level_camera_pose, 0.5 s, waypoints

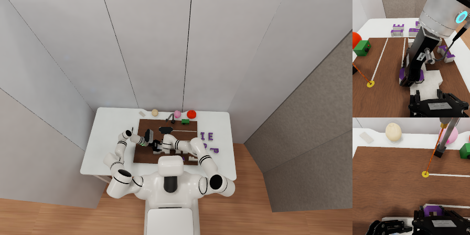R -53 1402 547, -3 92 39, 100 2 2, 40. L -111 1395 490, 66 75 2, 2 1 -100, 44. Camera 1452, 1 88 48, 100 -1 0
R487851387497592539600502502040 L472849372566575502502501400044

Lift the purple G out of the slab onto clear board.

R487846387497592539600502502029 L471851372564577501502500400044
